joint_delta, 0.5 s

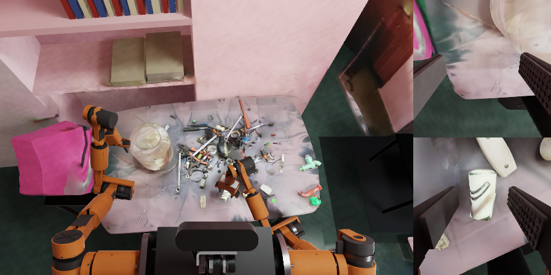R joints 120 -104 -111 -77 0 110 53, 347 -80 50, 1 0 -100, -48 -88 -1, 52. L joints -127 -91 101 -110 -13 145 -22, 464 391 291, 1 -2 -100, 3 -100 2, 72. Camera -29 22 1453, 43 0 -90, 0 -100 0

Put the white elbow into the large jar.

R499522466535538456527499
